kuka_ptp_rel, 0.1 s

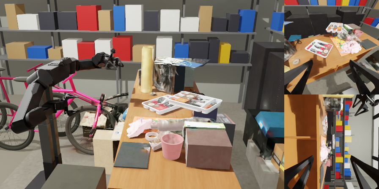R joints -35 65 107 -149 69 -9 64, 326 -132 131, 87 49 -1, 1 0 100, 99. L joints 83 -53 -64 140 61 67 -68, 526 189 315, 88 -24 -40, -26 -97 0, 99. Torso joints 17. Base. Camera 1069 -1646 794, -18 92 -34, 98 20 0

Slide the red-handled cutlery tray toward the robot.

SET_base({forward 5.0, left 0.3, turn_left -0.08})
